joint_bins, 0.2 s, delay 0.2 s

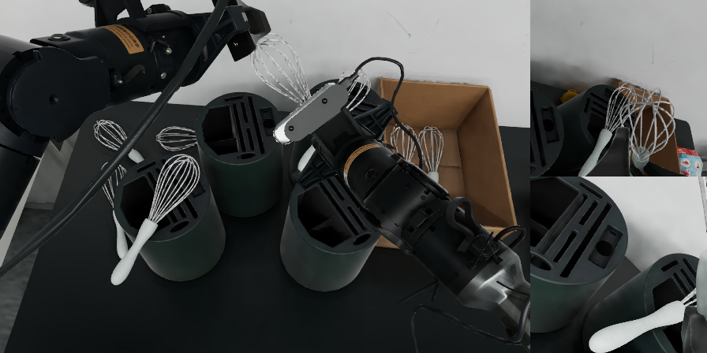R joints 42 102 -88 -34 32 11, 427 6 322, 76 30 -58, 59 -69 42, 9. L joints -14 87 -100 -15 50 -31, 407 126 483, 75 -43 -50, -2 -77 64, 77. Camera 86 44 800, 47 6 -88, 13 -99 0

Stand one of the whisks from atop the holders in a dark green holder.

128 128 127 129 129 127 7 124 148 123 123 119 127 194
